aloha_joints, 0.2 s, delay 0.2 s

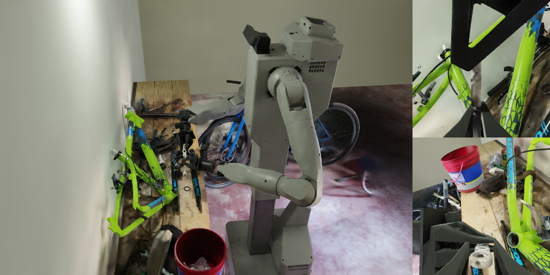R joints -15 -25 37 107 -28 -36 41, 476 100 250, 10 95 -30, 95 -18 -25, 25. L joints -7 51 -38 -117 -6 5 -26, 480 136 203, 91 -41 0, -30 -67 -68, 8. Camera 534 1576 1332, -9 -82 -56, -99 11 0
[-0.128, 0.898, -0.670, -2.050, -0.108, 0.089, -0.449, 0.08, -0.261, -0.432, 0.638, 1.866, -0.488, -0.623, 0.724, 0.27]

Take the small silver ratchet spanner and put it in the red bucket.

[-0.150, 0.919, -0.667, -2.065, -0.107, 0.083, -0.466, 0.00, -0.297, -0.497, 0.644, 1.898, -0.513, -0.659, 0.730, 0.17]
